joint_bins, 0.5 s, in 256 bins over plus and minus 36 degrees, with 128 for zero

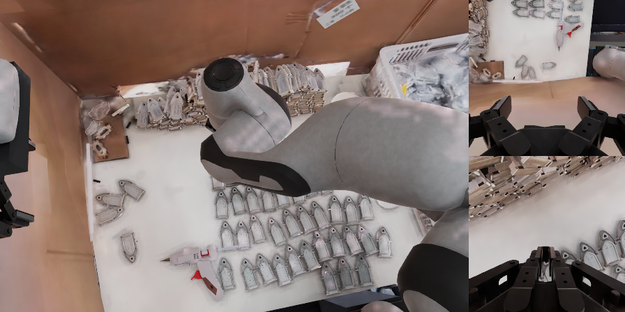R joints 19 24 8 -118 -11 142 19, 528 -11 93, 3 -5 -100, -47 -88 3, 8. L joints 0 -32 -1 -117 0 83 44, 358 274 511, -4 2 -100, -100 0 4, 85. Camera 215 44 901, 31 -6 -95, -19 -98 0

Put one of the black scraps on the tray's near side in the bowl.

111 108 97 99 136 141 171 1 128 128 128 128 128 128 128 255
